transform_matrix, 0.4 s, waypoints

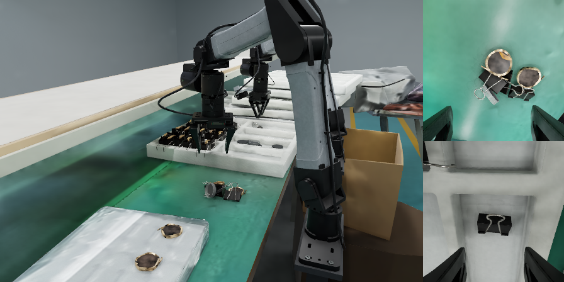R 289 -434 93, 0 3 -100, -1 -100 -3, 51. L 293 78 119, 0 1 -100, -95 -32 0, 69. Camera 1 836 411, 34 -88 -32, -93 -36 -1
right matrix: 1.000 -0.009 -0.002 0.289 -0.009 -1.000 0.029 -0.434 -0.002 -0.029 -1.000 0.093; gripper: 0.051
left matrix: 0.317 -0.948 0.000 0.293 -0.948 -0.317 0.011 0.078 -0.011 -0.003 -1.000 0.119; gripper: 0.069

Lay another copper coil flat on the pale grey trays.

right matrix: 1.000 0.007 0.017 0.294 0.007 -1.000 0.023 -0.430 0.017 -0.023 -1.000 0.113; gripper: 0.050
left matrix: 0.306 -0.952 -0.013 0.288 -0.952 -0.306 0.019 0.075 -0.022 0.006 -1.000 0.107
